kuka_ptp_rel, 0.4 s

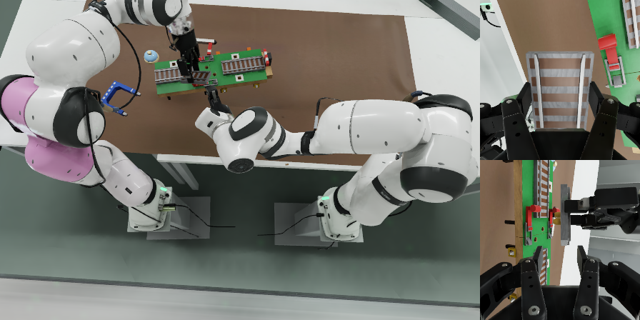R joints 63 -8 10 -133 -91 134 31, 289 137 238, 84 36 -41, 39 13 91, 45. L joints -44 -9 19 -119 -11 93 -101, 381 208 203, -38 -13 -91, 92 -18 -36, 66. Camera -195 18 1042, 30 1 -95, 5 -100 1

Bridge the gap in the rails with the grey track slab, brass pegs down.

R: PTP_REL {A1 -0.40, A2 -5.23, A3 -1.60, A4 -3.93, A5 10.64, A6 -0.19, A7 -8.23}
R: GRIP(45.1)
L: PTP_REL {A1 0.05, A2 0.07, A3 -0.12, A4 -0.05, A5 0.04, A6 0.27, A7 -0.19}
L: GRIP(25.5)
